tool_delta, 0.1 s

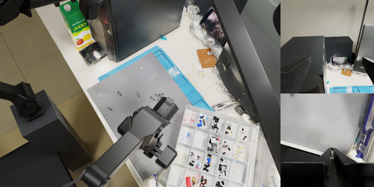R 19 856 202, 0 100 0, 77 0 -64, 2. L -94 493 543, 84 19 51, 51 3 -86, 86. Camera 948, 0 91 42, 100 0 0

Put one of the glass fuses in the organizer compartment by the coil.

R500531479501500544498 L500500500500500500500
